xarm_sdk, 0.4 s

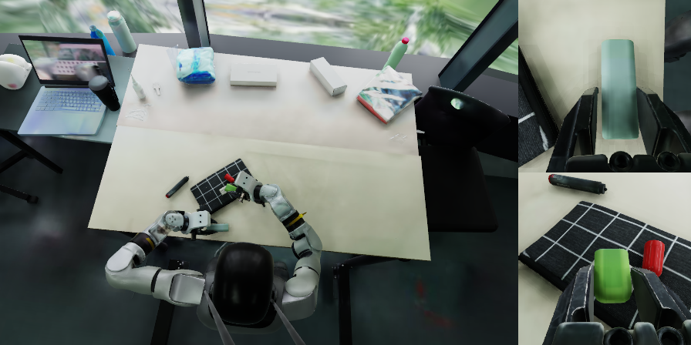R 331 84 59, 21 82 -52, 96 -27 -3, 26. L 202 129 20, 12 -74 -66, -99 -17 0, 25. Camera -11 -25 1065, 38 3 -92, 11 -99 2
right.set_servo_cartesian([330.9, 84.0, 59.2, -177.1, -58.3, 72.1])
right.set_gripper_position(272)
left.set_servo_cartesian([202.0, 128.6, 20.3, 179.8, -48.6, -80.3])
left.set_gripper_position(258)

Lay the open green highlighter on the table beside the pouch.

right.set_servo_cartesian([333.3, 88.9, 35.9, -178.7, -57.7, 69.7])
right.set_gripper_position(0)
left.set_servo_cartesian([199.0, 129.8, 11.8, 179.1, -48.0, -78.8])
left.set_gripper_position(0)
